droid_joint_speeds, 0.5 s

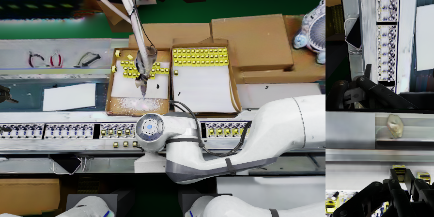R joints -65 65 82 -158 -84 116 88, 259 -17 -3, -5 0 -100, -2 100 0, 17. L joints -23 -39 51 -148 33 118 94, 338 433 201, 0 0 -100, 100 0 0, 88. Camera 191 -54 762, 29 1 -96, 0 -100 -1

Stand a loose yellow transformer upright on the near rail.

[0.01, 0.00, -0.01, 0.01, 0.00, 0.00, 0.00, 1.00, 0.00, 0.00, 0.00, 0.00, 0.00, 0.00, 0.00, 0.00]
